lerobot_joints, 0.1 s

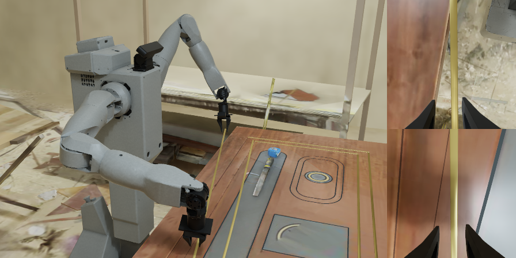R joints -81 -72 91 72 -11 13 86, 576 -556 41, -12 21 -97, 97 22 -7, 27. L joints -8 133 -45 -120 48 -13 24, 321 511 40, 17 -28 -94, -97 -22 -11, 28. Torso joints -320. Base. Camera 1018 -1637 869, -36 87 -34, 92 38 0
{"right_j1.pos": -80.8, "right_j2.pos": -71.6, "right_j3.pos": 90.8, "right_j4.pos": 72.2, "right_j5.pos": -11.1, "right_j6.pos": 13.2, "right_j7.pos": 86.3, "right_grip.pos": 30, "left_j1.pos": -7.5, "left_j2.pos": 133.2, "left_j3.pos": -44.7, "left_j4.pos": -120.2, "left_j5.pos": 47.7, "left_j6.pos": -12.7, "left_j7.pos": 24.4, "left_grip.pos": 31, "t1.pos": -319.6, "forward.pos": 0.0, "left.pos": 0.0, "turn_left.pos": 0.0}

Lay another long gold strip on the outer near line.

{"right_j1.pos": -80.7, "right_j2.pos": -71.5, "right_j3.pos": 90.9, "right_j4.pos": 72.2, "right_j5.pos": -11.0, "right_j6.pos": 13.2, "right_j7.pos": 86.2, "right_grip.pos": 31, "left_j1.pos": -7.5, "left_j2.pos": 133.2, "left_j3.pos": -44.8, "left_j4.pos": -120.2, "left_j5.pos": 47.7, "left_j6.pos": -12.7, "left_j7.pos": 24.3, "left_grip.pos": 31, "t1.pos": -319.6, "forward.pos": 0.0, "left.pos": 0.0, "turn_left.pos": 0.0}
